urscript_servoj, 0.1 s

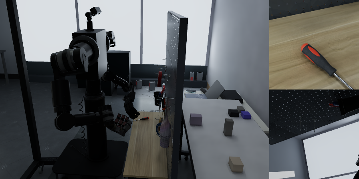R joints 102 -65 -124 -90 -102 -64 -53, 297 -157 240, 82 49 -29, -51 86 3, 74, tips -29 90 162, -12 168 192, -16 191 168, -13 210 139. L joints 78 93 40 52 -34 -112 6, 304 308 87, -28 -20 -94, -63 78 2, 104, tips -31 -94 161, 23 -205 204, 21 -230 179, 19 -247 147. Camera 528 -1774 1075, -10 93 -34, 99 11 0
servoj([1.7721, -1.1324, -2.1694, -1.5687, -1.7823, -1.1195, -0.9185]) # right
rq_move(93) # right
set_thumb([-0.029, 0.090, 0.162]) # right
set_index([-0.012, 0.168, 0.192]) # right
set_middle([-0.016, 0.191, 0.168]) # right
set_ring([-0.013, 0.210, 0.139]) # right
servoj([1.3683, 1.6294, 0.6911, 0.8999, -0.5858, -1.9493, 0.0998]) # left
rq_move(37) # left
set_thumb([-0.031, -0.094, 0.161]) # left
set_index([0.023, -0.205, 0.204]) # left
set_middle([0.021, -0.230, 0.179]) # left
set_ring([0.019, -0.247, 0.147]) # left

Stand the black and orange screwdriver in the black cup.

rq_move(95) # right
set_middle([-0.016, 0.191, 0.167]) # right
servoj([1.3687, 1.6303, 0.6920, 0.9020, -0.5865, -1.9484, 0.0992]) # left
rq_move(38) # left
